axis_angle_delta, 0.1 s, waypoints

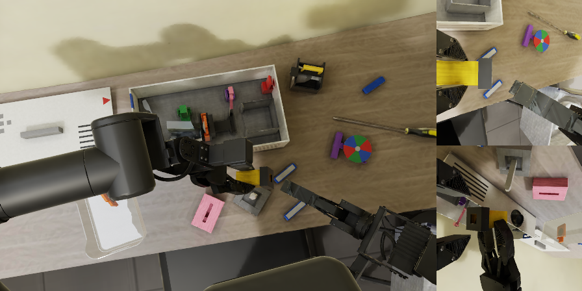R 222 -121 188, 57 68 -45, 19 43 88, 56. L 259 -42 155, -22 -61 -77, -97 18 13, 33. Camera 202 34 990, 16 -3 -99, -16 -99 0

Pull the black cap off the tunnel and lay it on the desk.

right position: 1.0 1.8 -1.2; rotation: 0.38 0.36 0.86 0.3; gripper: 5.6
left position: 0.0 0.1 0.0; rotation: 0.98 0.11 0.14 0.2; gripper: 0.0
